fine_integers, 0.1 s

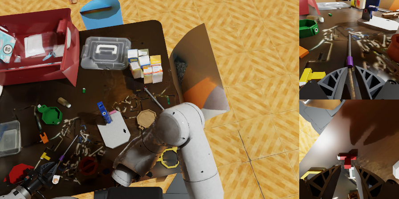R 220 10 76, 21 -15 -97, 58 81 0, 24. L 207 429 35, 74 -44 -51, -48 -87 5, 23. Camera 69 -40 1194, 38 2 -92, 1 -100 -1
22006,1019,7553,8844,27547,-1134,2388,20741,42852,3550,24349,-5861,13587,2338

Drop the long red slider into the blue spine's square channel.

22098,952,7006,8815,27506,-1223,3592,20726,42854,3543,24343,-5860,13608,2342
